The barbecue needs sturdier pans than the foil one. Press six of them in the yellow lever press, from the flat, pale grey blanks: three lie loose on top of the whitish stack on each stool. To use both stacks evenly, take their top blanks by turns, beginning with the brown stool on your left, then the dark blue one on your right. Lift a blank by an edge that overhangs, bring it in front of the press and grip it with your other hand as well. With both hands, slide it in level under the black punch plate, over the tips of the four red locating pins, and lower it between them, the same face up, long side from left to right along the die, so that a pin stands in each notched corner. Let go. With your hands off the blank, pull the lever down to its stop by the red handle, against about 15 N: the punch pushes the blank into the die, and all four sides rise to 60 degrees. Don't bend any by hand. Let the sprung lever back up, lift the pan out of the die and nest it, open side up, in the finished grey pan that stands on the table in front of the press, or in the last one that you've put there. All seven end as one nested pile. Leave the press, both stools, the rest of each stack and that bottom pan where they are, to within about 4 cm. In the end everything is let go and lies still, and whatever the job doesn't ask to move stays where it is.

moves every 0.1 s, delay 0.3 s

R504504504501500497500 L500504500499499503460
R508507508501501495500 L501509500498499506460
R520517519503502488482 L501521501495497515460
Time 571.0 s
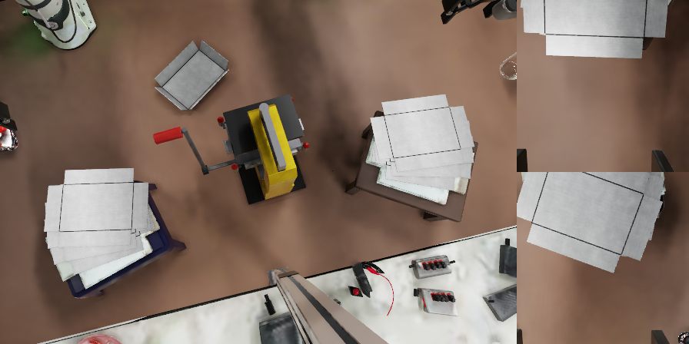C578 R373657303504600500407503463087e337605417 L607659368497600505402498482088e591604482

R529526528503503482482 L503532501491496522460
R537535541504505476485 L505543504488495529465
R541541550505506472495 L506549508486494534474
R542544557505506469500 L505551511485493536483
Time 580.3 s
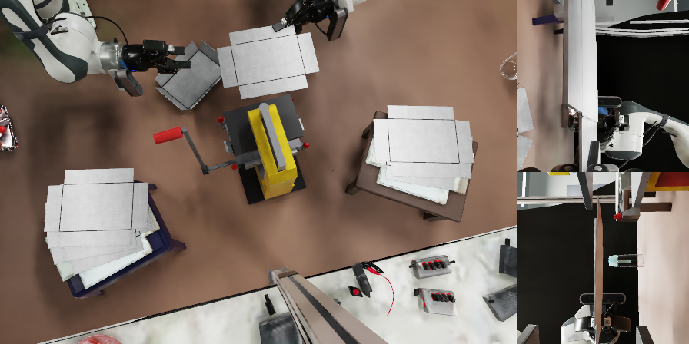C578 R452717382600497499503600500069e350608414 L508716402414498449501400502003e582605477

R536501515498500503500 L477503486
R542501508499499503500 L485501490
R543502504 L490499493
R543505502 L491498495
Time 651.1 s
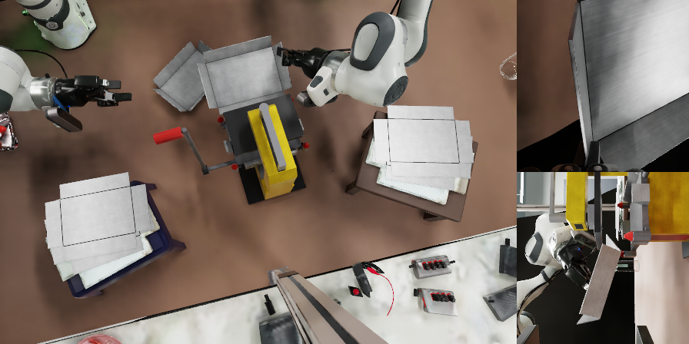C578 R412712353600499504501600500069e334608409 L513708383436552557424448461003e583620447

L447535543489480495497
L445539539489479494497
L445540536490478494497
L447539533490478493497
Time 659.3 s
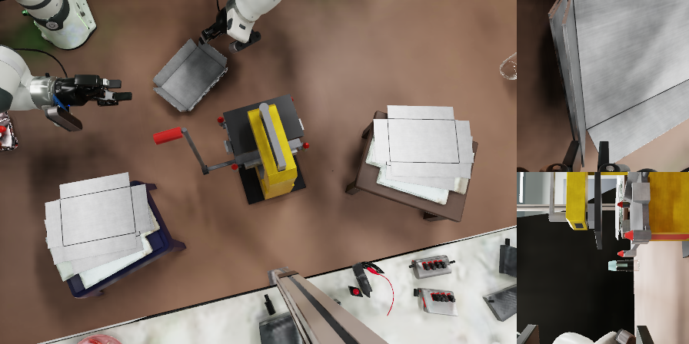C578 R412712353600500504500600500069e334608409 L454751416434575502444452433016e557619459

L575471487493501506512
L583479484490501508500
L587484482488501511500
L587485481487501512500
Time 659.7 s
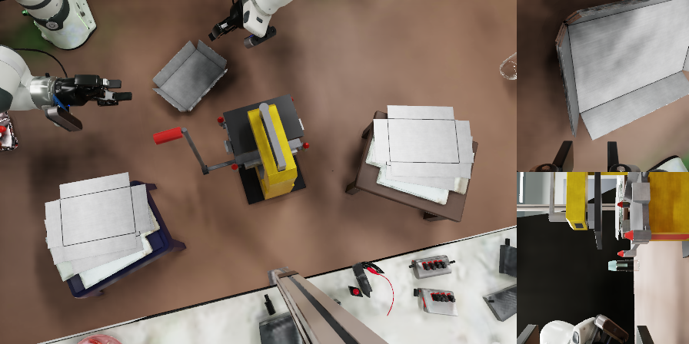C578 R412712353600500504500600500069e334608409 L464740412432573500445449433028e565611468

L585485480486501513500
L583483479486501513500
L582483478485500513500
L581483477485500513500
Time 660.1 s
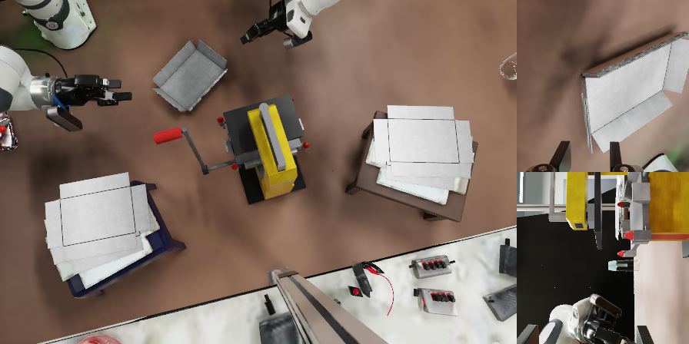C578 R412712353600500504500600500069e334608409 L489735406426567492450438439032e575605479

L581484478485501512500
L581485477485502512500
L582486476485502511500
L582488475486502511500
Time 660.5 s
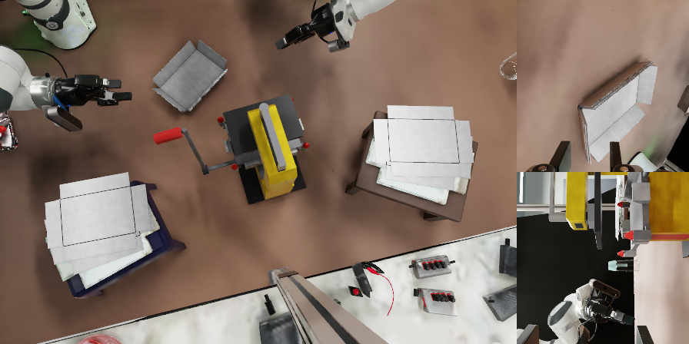C578 R412712353600500504500600500069e334608409 L518730397418554481460423450032e583603485

L582491474486502511500
L582494471486502511500
L583498467486502511500
L585500466487502511500
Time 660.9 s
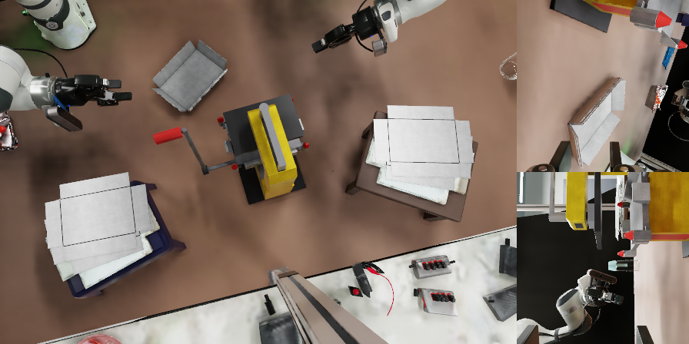C578 R412712353600500504500600500069e334608409 L543723391412540474470412463032e590603483

L586503465487502511500
L587505466487503511500
L588506466487503511500
L589508467487504510500
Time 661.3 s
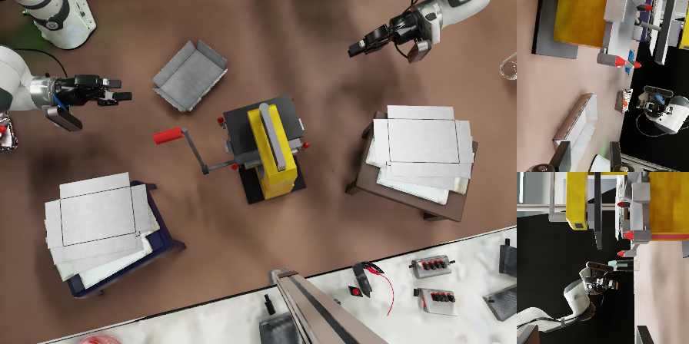C578 R412712353600500504500600500069e334608409 L567716384409525468482404477032e598606475

L584514466489504509500
L580520465490504508500
L567532463493505506500
L557542460495505504500
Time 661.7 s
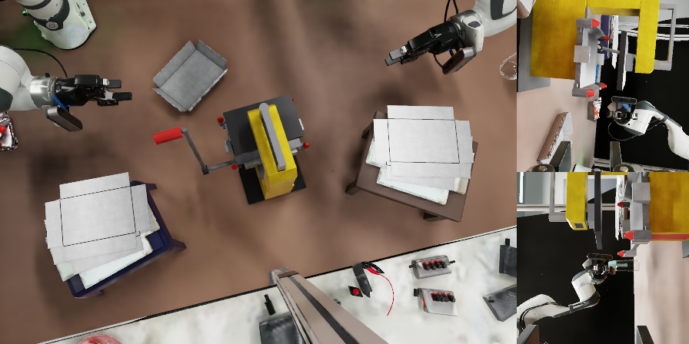C578 R412712353600500504500600500069e334608409 L592711375407509464493401491032e610614462

L545549460497505502500
L537551460498504502500
L527544466499503502500
L521537473500503502500
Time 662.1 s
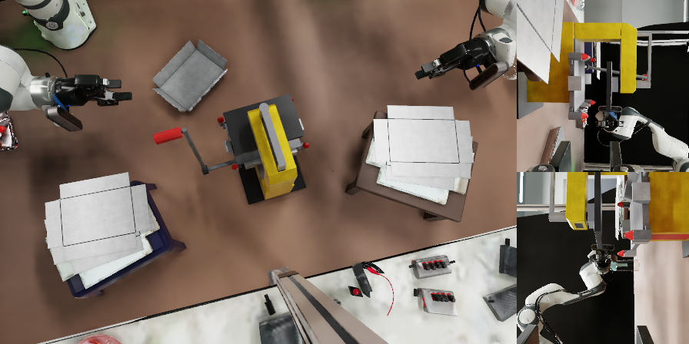C578 R412712353600500504500600500069e334608409 L610713367407502464499400498032e621624452

L515527483501502502500
L511520489
L508516493
L507514495
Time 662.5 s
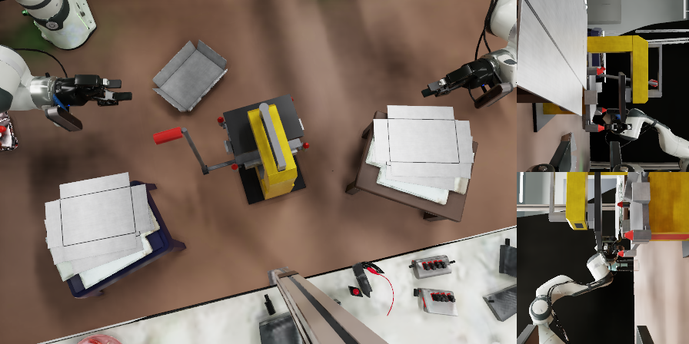C578 R412712353600500504500600500069e334608409 L618723358406501466498400501032e627637443

L506514497
L504514498
L503511499
L501507499
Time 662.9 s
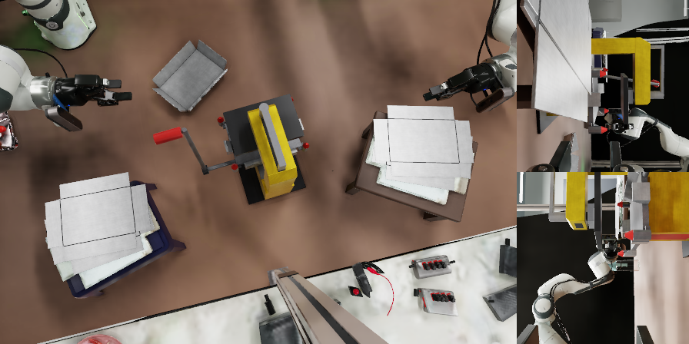C578 R412712353600500504500600500069e334608409 L620724356406502467498400501032e629640441

L500502499
L500498499
L499497500
L499497500
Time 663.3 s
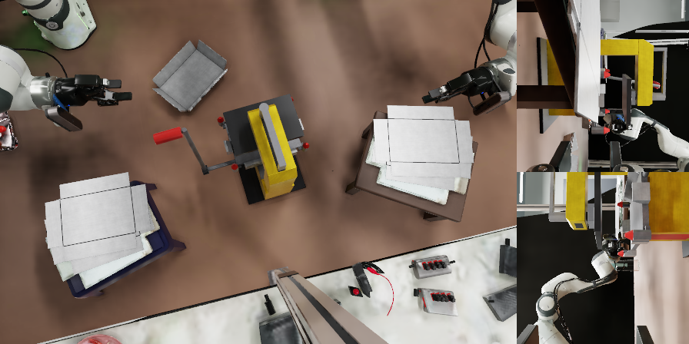C578 R412712353600500504500600500069e334608409 L621728356406500467500400500032e630644440

L499498501
L499498501
L499498501
L499498501
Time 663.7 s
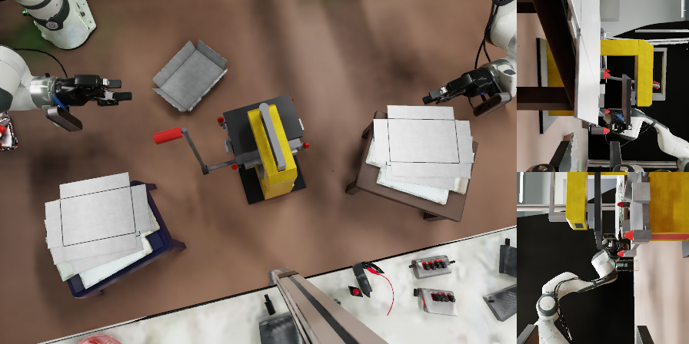C578 R412712353600500504500600500069e334608409 L621728355406500467500400500032e631644440

L499498501
L499498501
L499499502
L499500502
L498500502
L498501502
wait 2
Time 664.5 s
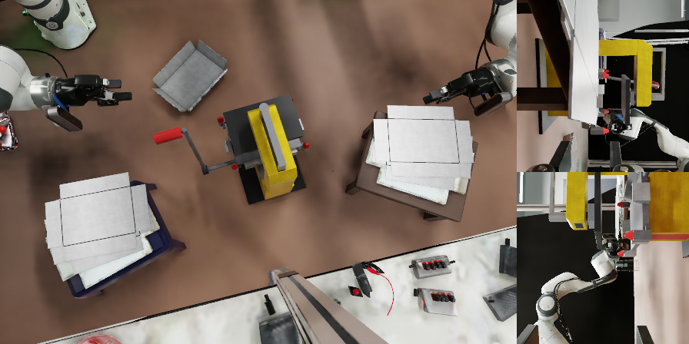C578 R412712353600500504500600500069e334608409 L621727355406500467500400500032e631644440

hold
hold
hold
L502502494
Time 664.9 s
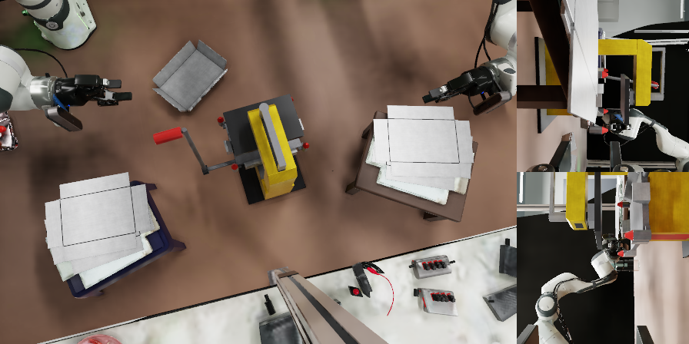C578 R412712353600500504500600500069e334608409 L621727356406500467501400499032e630643440

L503502490
L507503479
L510503469
L511504467
L510507470
L508510479
L507511485
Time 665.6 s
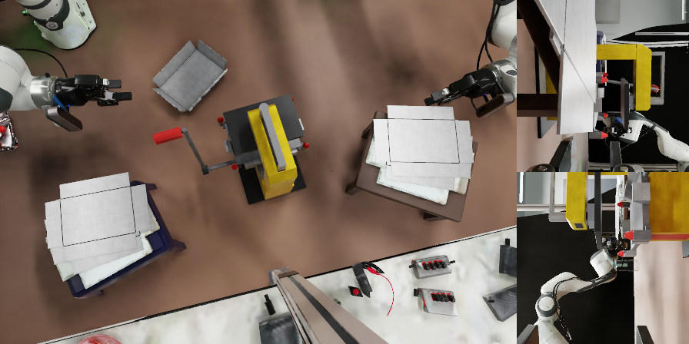C578 R412712353600500504500600500069e334608409 L622725352406501466499400500032e630644440

L506510490
L505508491
L505507492
L504506493
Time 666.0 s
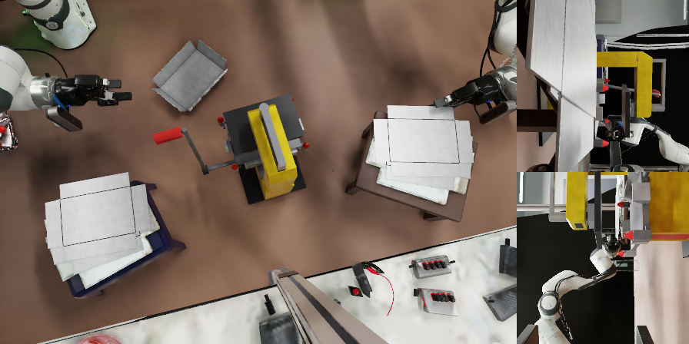C578 R412712353600500504500600500069e334608409 L623726348406501467499400500032e631646439

L504506494
L503504496
L502501498
L502498500
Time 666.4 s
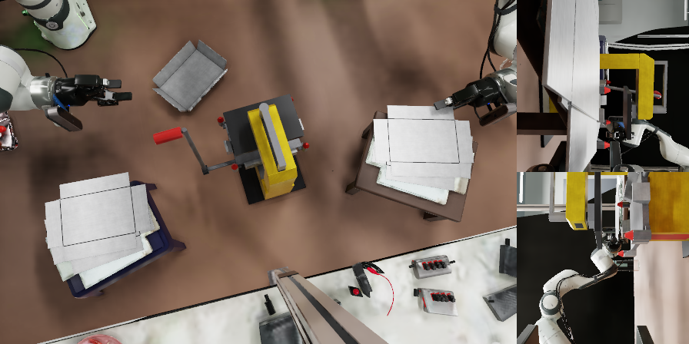C578 R412712353600500504500600500069e334608409 L623727347406501467499400499032e631648438

L501497502
L500496503
L499497503
L498498502
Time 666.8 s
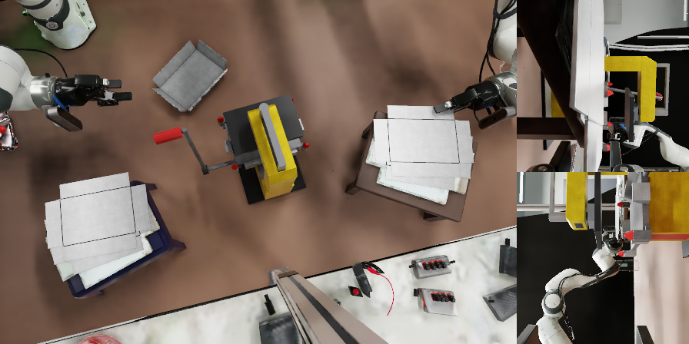C578 R412712353600500504500600500069e334608409 L624728345406501467499400499032e632650437

L498499502
L499499502
hold
hold
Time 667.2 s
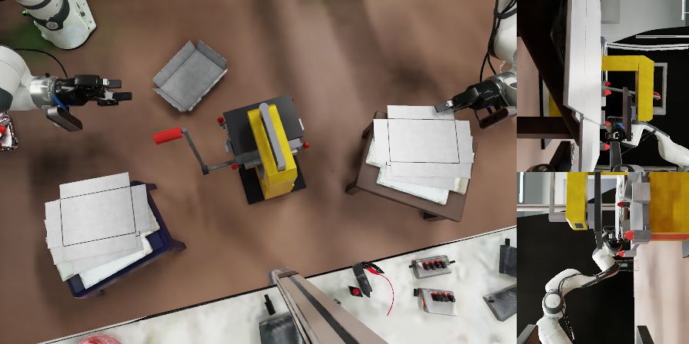C578 R412712353600500504500600500069e334608409 L624728345406500467500400500032e633651437

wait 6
L499499501500500500468
L499499501500501500468
L499499501500501500472
L500499500500500499481
L500499500500500499490
hold
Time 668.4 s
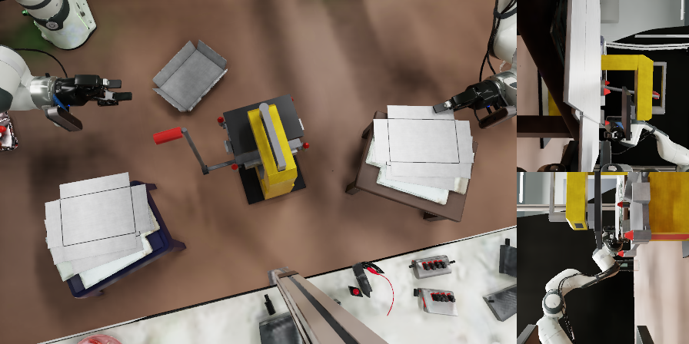C578 R412712353600500504500600500069e334608409 L624728346406500467500400500014e633651437

L500497500
L500494500499500499500
L498488502498500500497
L495482504497500500497
L484479516496500500497
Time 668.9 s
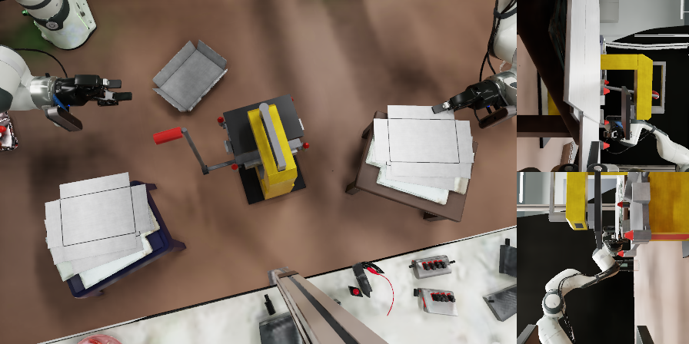C578 R412712353600500504500600500069e334608409 L624727346405500467500400500003e632650437

L474477527496500500497
L458479544496500500497
L446481555496500500497
L437484563497499500497
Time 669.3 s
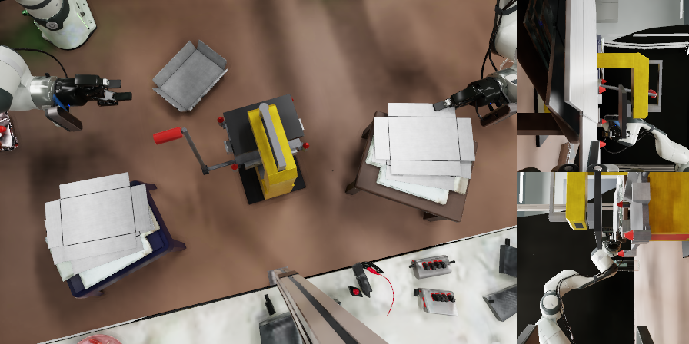C578 R412712353600500504500600500069e334608409 L623724348405499467500400500003e631647439

L434486567498498499497
R503500502 L434486568498498498497
R505501504 L435486569498497497497
R512502510 L436485568497497497497
